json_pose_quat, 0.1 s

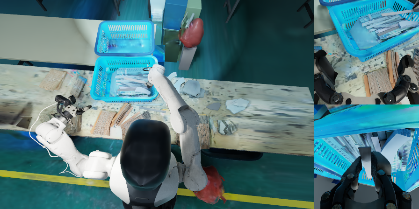R 577 55 190, 28 25 -93, -95 19 -24, 17. L 358 449 283, 89 -37 -27, -38 -93 4, 120. Camera 77 -45 1072, 35 2 -94, 8 -100 1
{"right": {"position": [0.577, 0.055, 0.190], "rotation": [0.193, -0.637, 0.746, 0.005], "gripper": 0.017}, "left": {"position": [0.358, 0.449, 0.283], "rotation": [0.130, 0.784, -0.142, 0.590], "gripper": 0.120}}

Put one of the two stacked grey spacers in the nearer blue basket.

{"right": {"position": [0.582, 0.069, 0.154], "rotation": [0.193, -0.633, 0.749, 0.006], "gripper": 0.002}}
